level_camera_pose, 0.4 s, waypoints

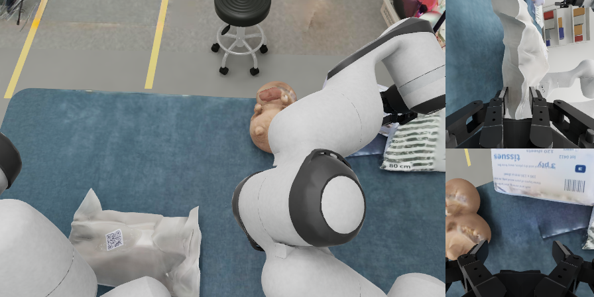R 378 830 507, -32 93 17, 90 36 -26, 85. L -371 903 147, 95 31 5, 32 -94 -14, 28. Camera 1009, 0 90 44, 100 0 0
R594707377468593517590536474085 L407726287595531505532406486028

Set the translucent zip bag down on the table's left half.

R601710391494598517593512466085 L402737286591542502542410485006
